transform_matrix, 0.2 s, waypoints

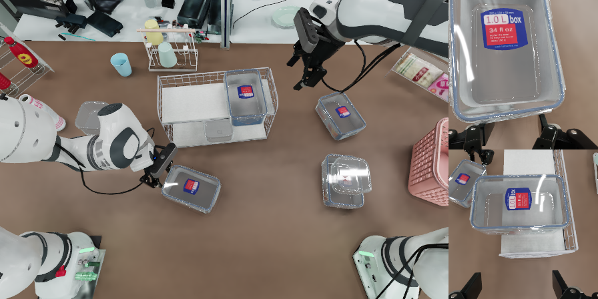R 503 -199 325, -5 40 -91, 99 13 0, 88. L 258 227 42, -29 -25 -93, -89 43 16, 58. Camera 1 4 909, 40 1 -91, 1 -100 0
right matrix: -0.121 0.991 -0.054 0.503 0.905 0.132 0.405 -0.199 0.408 0.000 -0.913 0.325; gripper: 0.088
left matrix: -0.356 -0.889 -0.286 0.258 -0.869 0.428 -0.249 0.227 0.344 0.160 -0.925 0.042; gripper: 0.058

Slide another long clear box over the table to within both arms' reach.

right matrix: -0.120 0.991 -0.054 0.503 0.905 0.132 0.405 -0.199 0.408 -0.001 -0.913 0.325
left matrix: -0.482 -0.838 -0.254 0.251 -0.806 0.538 -0.246 0.187 0.343 0.086 -0.936 0.043; gripper: 0.057
